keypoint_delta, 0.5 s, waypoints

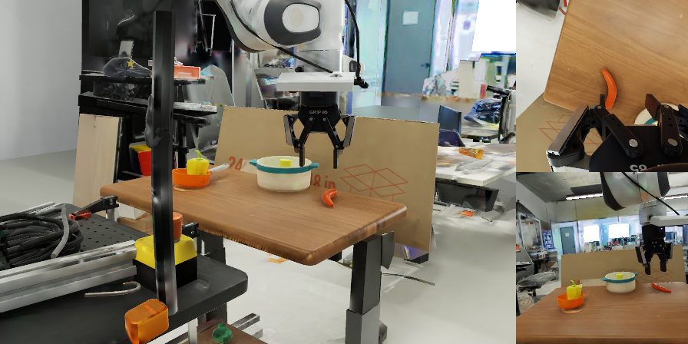R 120 195 920, 2 100 -1, -95 2 30, 60. Camera 273, 0 23 97, 100 0 0

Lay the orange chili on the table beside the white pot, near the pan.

R515504502492503505500499500
